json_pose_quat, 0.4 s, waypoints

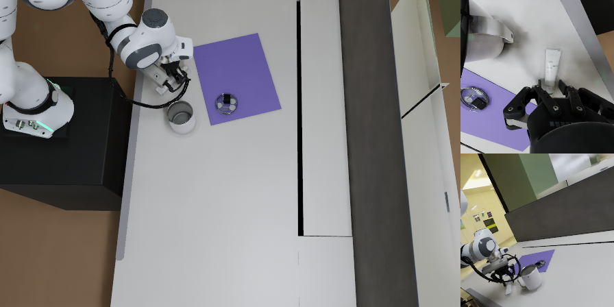R 375 178 20, -1 1 -100, -73 68 1, 50. Camera 591 -474 1210, -1 29 -96, 100 1 0
{"arm": {"position": [0.375, 0.178, 0.020], "rotation": [0.003, 0.400, -0.916, -0.005], "gripper": 0.050}}

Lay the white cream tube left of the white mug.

{"arm": {"position": [0.374, 0.176, 0.117], "rotation": [0.000, 0.400, -0.917, -0.003]}}
